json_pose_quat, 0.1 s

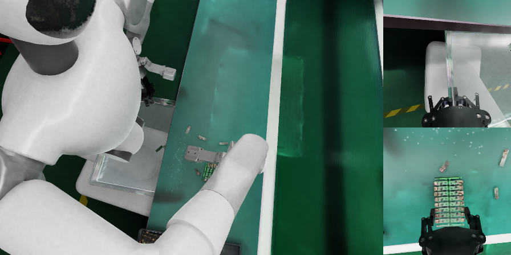R 371 -6 49, -7 0 -100, -7 100 0, 64. L 3 218 -65, 33 -26 -91, 13 -94 31, 3. Camera 308 -167 842, -11 33 -94, 95 32 0
{"right": {"position": [0.371, -0.006, 0.049], "rotation": [0.033, 0.033, -0.999, 0.001], "gripper": 0.064}, "left": {"position": [0.003, 0.218, -0.065], "rotation": [0.146, 0.973, 0.092, 0.154], "gripper": 0.003}}

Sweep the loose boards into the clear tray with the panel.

{"right": {"position": [0.337, -0.012, 0.046], "rotation": [0.036, 0.035, -0.999, 0.002], "gripper": 0.024}, "left": {"position": [0.003, 0.219, -0.065], "gripper": 0.000}}
